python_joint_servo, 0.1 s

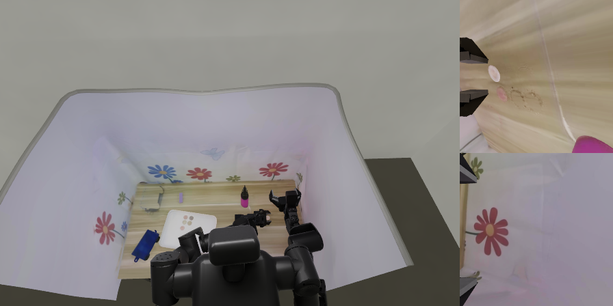R joints 21 -10 -14 -160 -23 62 -9, 402 -271 305, 95 -2 -30, -1 -100 4, 107. L joints -33 1 -76 -87 163 -49 28, 356 -222 30, 28 -59 -76, 92 -5 38, 36. Camera -113 5 1388, 57 -2 -82, -6 -100 -2
right.servo_j([0.375, -0.183, -0.246, -2.788, -0.402, 1.076, -0.161])
right.gripper.move(0.107)
left.servo_j([-0.574, 0.012, -1.321, -1.510, 2.849, -0.860, 0.493])
left.gripper.move(0.036)

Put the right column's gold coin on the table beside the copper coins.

left.servo_j([-0.587, 0.044, -1.319, -1.592, 2.844, -0.912, 0.526])
left.gripper.move(0.037)
